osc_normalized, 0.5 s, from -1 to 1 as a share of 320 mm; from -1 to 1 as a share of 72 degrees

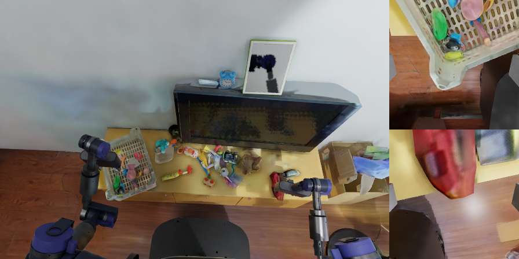R 382 -466 101, 13 -2 -99, -23 -97 -1, 90. L 412 473 303, -2 1 -100, -3 -100 -1, 90. Camera 56 34 1436, 47 2 -88, 4 -100 0

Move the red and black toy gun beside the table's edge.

[-0.014, -0.001, -0.016, -0.001, -0.002, -0.004, -0.99, 0.000, 0.000, 0.000, 0.000, 0.000, 0.000, -0.99]
